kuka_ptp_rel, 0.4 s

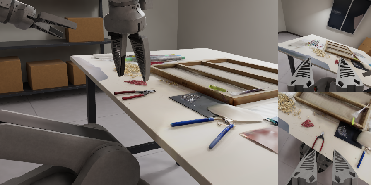R joints 17 -45 -111 -116 153 -39 -59, 446 -67 77, 17 10 -98, 43 -90 -2, 72. L joints 159 13 -16 -165 -42 19 16, 362 267 165, 93 1 -37, 12 -95 29, 119. Camera 107 -775 249, 43 86 -27, 89 -45 0

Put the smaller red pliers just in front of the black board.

R: PTP_REL {A1 3.21, A2 6.78, A3 -5.40, A4 3.73, A5 6.58, A6 8.92, A7 0.15}
R: GRIP(72.5)
